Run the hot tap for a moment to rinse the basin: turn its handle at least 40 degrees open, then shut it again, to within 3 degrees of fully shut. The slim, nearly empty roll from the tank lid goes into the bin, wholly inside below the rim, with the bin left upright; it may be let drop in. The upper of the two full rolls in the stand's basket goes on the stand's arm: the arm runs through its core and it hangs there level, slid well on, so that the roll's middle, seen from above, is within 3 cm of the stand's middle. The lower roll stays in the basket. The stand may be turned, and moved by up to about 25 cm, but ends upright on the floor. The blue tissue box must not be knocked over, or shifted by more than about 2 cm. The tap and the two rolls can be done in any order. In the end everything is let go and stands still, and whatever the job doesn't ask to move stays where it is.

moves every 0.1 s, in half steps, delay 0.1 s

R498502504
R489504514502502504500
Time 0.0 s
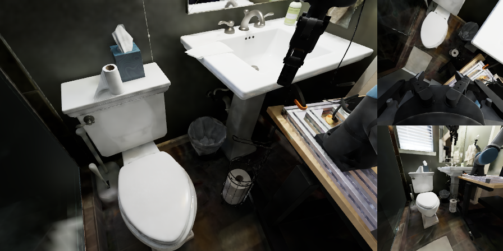C546 R547547326497600499555502584085

R477508531506504510500
R464514552509508516500
R451520576513512525500
R443524600517514531500
R438524621520518535500
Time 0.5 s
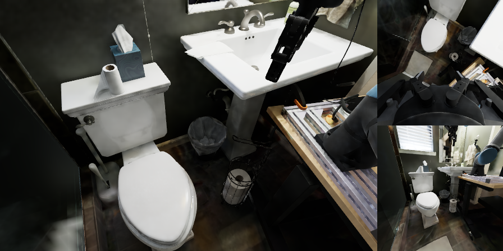C546 R542548331490599503557503582085

R440522641524520539500
R445518658530522541500
R456514670534526542500
R470508679538528542500
R486502682542528542500
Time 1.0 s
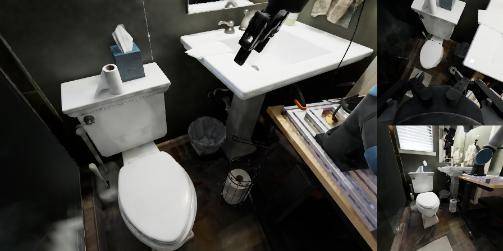C546 R533550353471594518564505576085

R502496680544530540500
R518490673546530538500
R533486662547530534500
R545482646545530530500
R554482631541528526500
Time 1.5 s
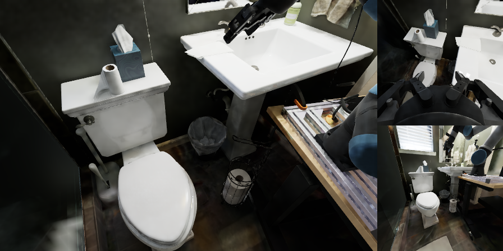C546 R533549379457579544574504567085

R557482611537526522500
R556482591533522518500
R549486570527518513500
R538490548520514509500
R527496529514508505500
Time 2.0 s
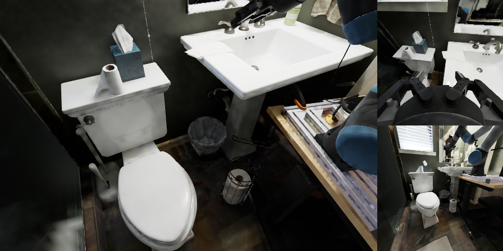C546 R540546396456564563582501557085

R517500517508506502500
R510502506
R506504502
R504506500
R502506500
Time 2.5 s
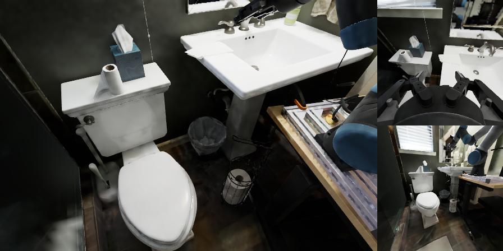C546 R542545399456560567584500555085

R502506498
R502506498
R500504498
hold
hold
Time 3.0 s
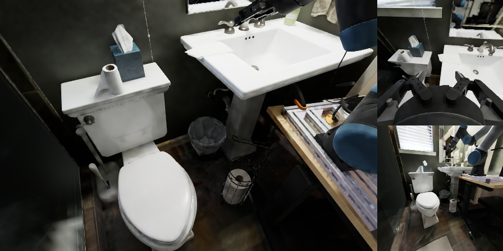C546 R543546399457560567584499554085

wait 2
R498498504
R496498510500496496500
R493496522502494492500
R486492537505490486500
R482490553507486480500
R477488569509482472500
R474490585512476466500
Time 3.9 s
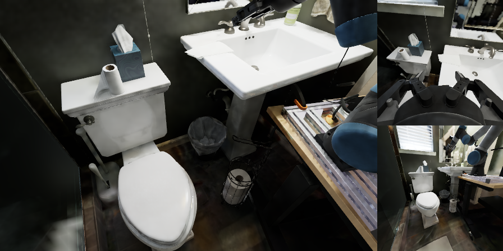C546 R541546402457562566582494558085

R471490601512472462500
R471492617514468459500
R470496633514466455500
R471500647514462453500
R473506659514460451500
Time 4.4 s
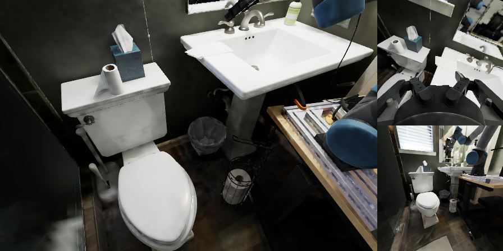C546 R537545417461566564569475568085

R476512669514456449500
R482520677514454447500
R490528686514452447500
R497536692514450449500
R505544694512448449500
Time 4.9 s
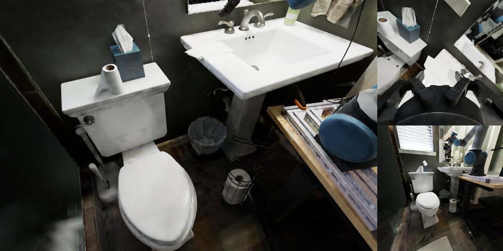C546 R533547442465571561542454578085

R513550697512448450500
R519556695512448452500
R527562691510448454500
R534568686510450456500
R540570678510450460500
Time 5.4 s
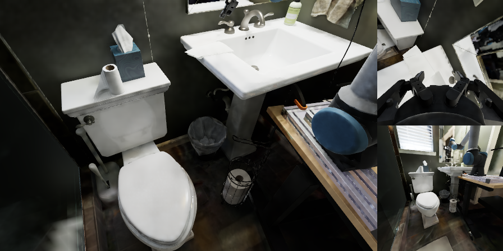C546 R535556470469577556507443582085

R544572668508452462500
R547572656508456466500
R550570642507458470500
R548566626507462474500
R545560610505468478500
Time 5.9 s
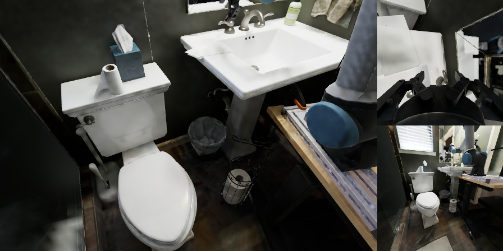C546 R541567495470580552476441577085

R540552592505472482500
R533542574503478486500
R526530553502484490500
R518518535502490494500
R511510523502494496500
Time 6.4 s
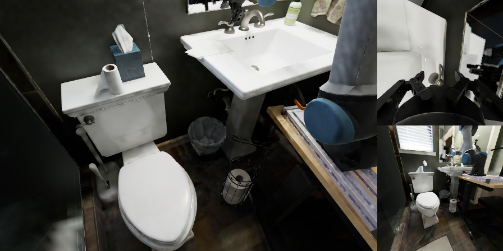C546 R546574507471582549460443572085

R507504514
R504500510
R504498506
R502496506
R502496504
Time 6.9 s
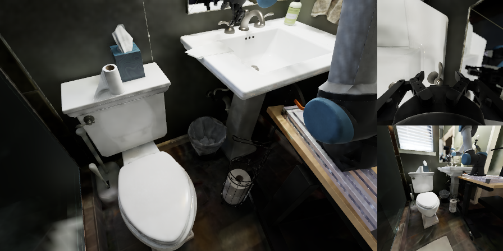C546 R547575509471582549458443571085

R502498504
hold
hold
hold
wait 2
R496510504498498500460
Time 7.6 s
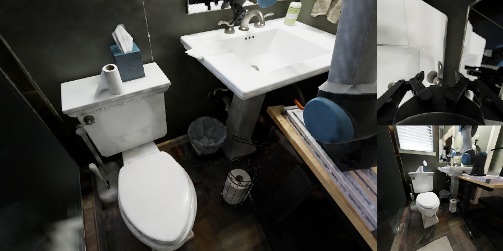C546 R548575510471582549458443570085

R494518508498496500460
R489528514498496500460
R487534517
R489532516500498500460
R487532517500500500464
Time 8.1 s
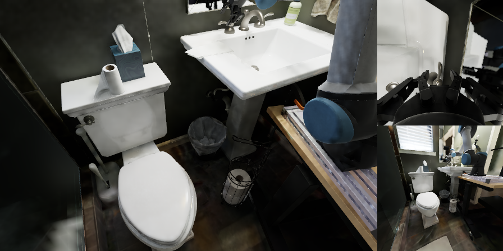C546 R547578511470582548457443570053

R485534519500500500479
R487528515500500500479
R492520508500494500484
R496512500500488500495
R502506492500474500500
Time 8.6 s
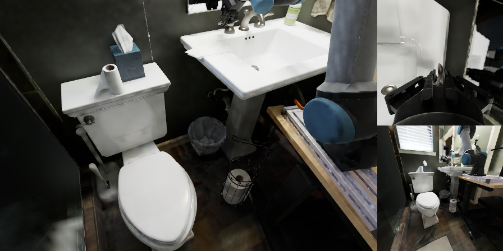C546 R545582513470582548457443570024

R509504486500462500500
R515504481500452500500
R519500475500444500500
R521498473500438500500
R523498473500436500500
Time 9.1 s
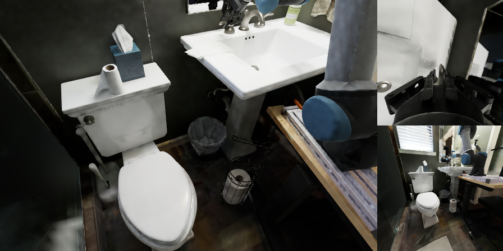C546 R547583512461582541444443560024

R525496475500434502500
R527496477500434502500
R529492479500434502500
R531492481502434502500
R531492485502436502500
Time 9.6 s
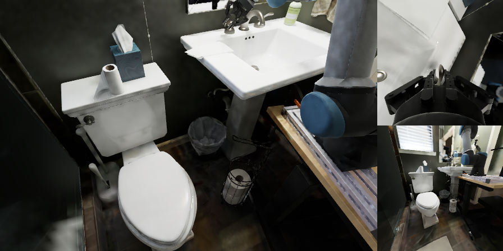C546 R550584508449582525427443538024

R531492487502438502500
R528494491500444500500
R526496493500450500500
R520498495500462500500
R514500497500472500500
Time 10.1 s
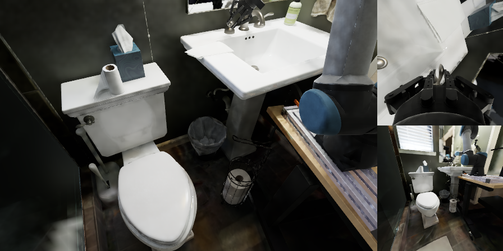C546 R555583507443582509419443513024

R508500496500484500500
R504500498500490500500
R496500498498508500500
R490500500498522500500
R482500503498538500500
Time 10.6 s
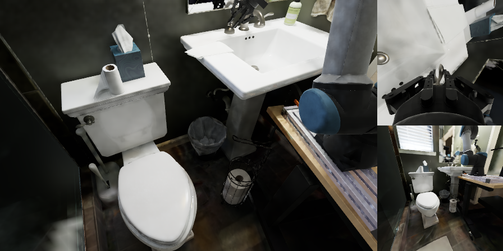C546 R556583507443582504418443506024

R474500503500550500500
R470498505500558500500
R468496507500562500500
R468494509502566500500
R467494511502566500500
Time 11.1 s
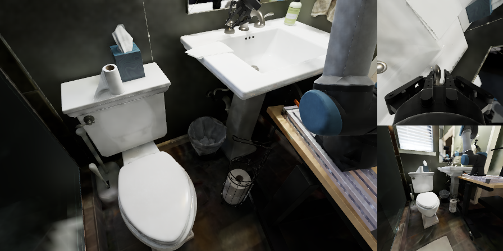C546 R553584508446582518422443527024

R469492513502568500500
R469492513502568500500
R471492515502568500500
R473492517502566502500
R475494519502564502500
